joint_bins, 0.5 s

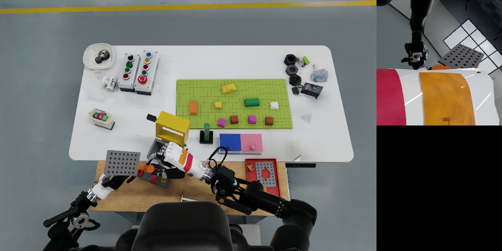R joints 35 -14 24 97 -93 -26 19, 281 110 298, -48 88 5, 59 28 76, 23, tips -71 112 181, -80 165 200, -69 120 145, -87 120 134, -108 124 127. L joints 15 40 -65 -97 25 -37 -24, 285 193 269, -2 -50 86, 86 -45 -24, 38, tips -1 137 172, 4 199 183, 17 144 132, 32 153 122, 53 161 116. Camera 19 -29 1207, 41 2 -91, 2 -100 -2

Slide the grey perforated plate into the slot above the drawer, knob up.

109 115 136 138 116 124 134 22 128 128 128 128 128 128 128 128 128 128 128 128 128 128 128 133 129 120 125 140 135 127 120 128 128 128 128 128 128 128 128 128 128 128 128 128 128 128
